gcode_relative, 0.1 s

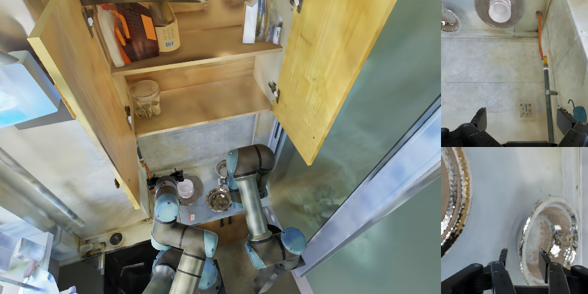R 600 -118 78, 60 -11 -79, 78 -14 61, 42. L 377 267 638, 84 0 -54, 0 100 0, 88. Camera -224 203 1470, 62 -19 -76, -30 -95 0

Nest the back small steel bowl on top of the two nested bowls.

T1 G91 G1 X3.8 Y-0.5 Z-4.9
